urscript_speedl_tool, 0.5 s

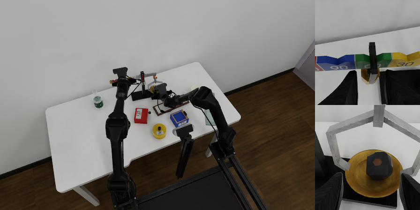R 0 1102 900, -34 47 81, 92 0 39, 50. L -207 985 881, -13 70 71, 98 -3 21, 24. Camera 1181, 0 81 58, 100 0 0

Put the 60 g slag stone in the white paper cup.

speedl(in_tool([0.000, 0.000, 0.000, 0.00, 0.00, 0.00]), a=5) # right
rq_move(123) # right
speedl(in_tool([-0.026, 0.076, -0.067, -0.30, 0.10, 0.11]), a=5) # left
rq_move(149) # left
